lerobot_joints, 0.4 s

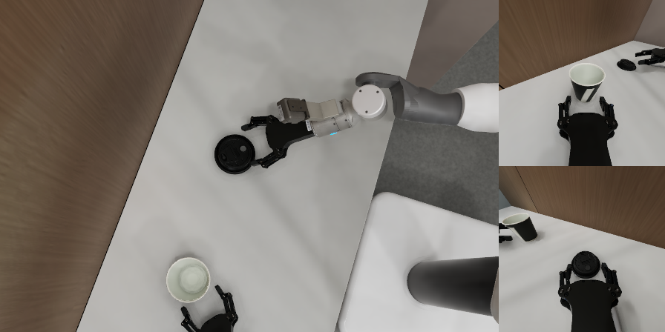R joints 18 21 -21 -87 19 29 14, 592 -111 48, 79 47 -40, 51 -86 0, 71. L joints -19 37 20 -72 -31 6 -36, 588 221 44, 73 -62 -30, -65 -76 -1, 71. Camera 517 133 1058, 6 -19 -98, -95 -30 0
{"right_j1.pos": 18.2, "right_j2.pos": 21.0, "right_j3.pos": -21.3, "right_j4.pos": -86.7, "right_j5.pos": 19.2, "right_j6.pos": 29.1, "right_j7.pos": 14.4, "right_grip.pos": 98, "left_j1.pos": -19.1, "left_j2.pos": 37.1, "left_j3.pos": 20.5, "left_j4.pos": -71.6, "left_j5.pos": -31.4, "left_j6.pos": 5.7, "left_j7.pos": -36.3, "left_grip.pos": 98}

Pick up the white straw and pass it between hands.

{"right_j1.pos": 14.6, "right_j2.pos": 26.8, "right_j3.pos": -17.9, "right_j4.pos": -95.8, "right_j5.pos": 21.7, "right_j6.pos": 38.8, "right_j7.pos": 15.5, "right_grip.pos": 73, "left_j1.pos": -15.0, "left_j2.pos": 39.8, "left_j3.pos": 14.0, "left_j4.pos": -80.3, "left_j5.pos": -40.9, "left_j6.pos": 14.9, "left_j7.pos": -35.5, "left_grip.pos": 92}
